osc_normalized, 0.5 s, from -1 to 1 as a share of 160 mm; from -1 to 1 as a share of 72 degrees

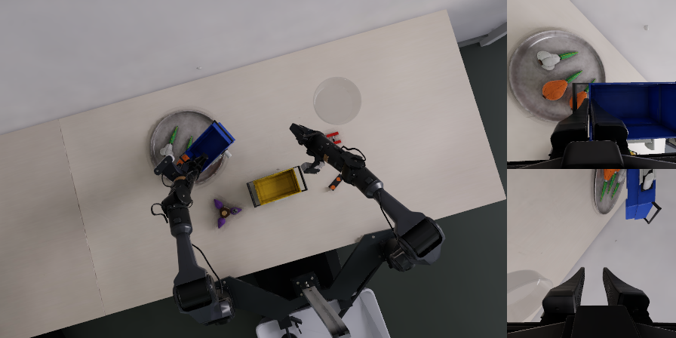R 465 -85 185, 73 45 -51, 20 58 79, 32. L 468 252 129, 51 -26 -82, 37 -79 48, 3. Camera 339 94 1481, 4 -1 -100, -28 -96 0

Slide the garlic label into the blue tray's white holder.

[-0.102, -0.572, -0.201, 0.122, 0.200, -0.402, 0.34, -0.374, 0.705, -0.112, 0.240, 0.036, -0.166, 1.00]
